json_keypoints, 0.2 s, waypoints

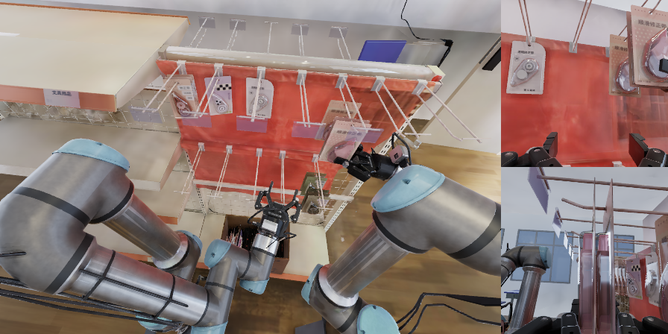R 409 -180 1005, 0 98 21, 100 -1 5, 33. L 356 -33 887, 93 -25 27, -26 -97 0, 79. Camera -66 57 1478, 64 4 -77, 10 -99 3
{"right": {"points": [409.0, -297.5, 980.2, 382.5, -179.9, 1004.0, 435.3, -180.4, 1006.6]}, "left": {"points": [244.1, -3.6, 855.2, 343.2, -80.9, 887.5, 368.5, 14.6, 887.2]}}

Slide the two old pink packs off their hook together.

{"right": {"points": [415.9, -297.7, 979.4, 395.6, -180.2, 1003.4, 435.4, -180.6, 1005.7]}, "left": {"points": [244.2, -3.3, 855.3, 343.3, -80.8, 887.3, 368.7, 14.9, 887.1]}}
